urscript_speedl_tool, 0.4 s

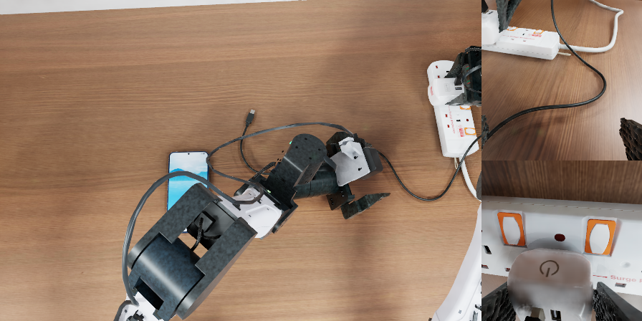R 416 853 472, -27 95 17, -1 17 -99, 50. L 238 839 298, 93 30 23, 24 0 -97, 89. Camera 906, 0 93 36, 100 0 0

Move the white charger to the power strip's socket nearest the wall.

speedl(in_tool([-0.034, 0.121, -0.008, -0.08, -0.01, -0.19]), a=5) # right
rq_move(156) # right
speedl(in_tool([0.000, 0.000, 0.000, 0.00, 0.00, 0.00]), a=5) # left
rq_move(0) # left
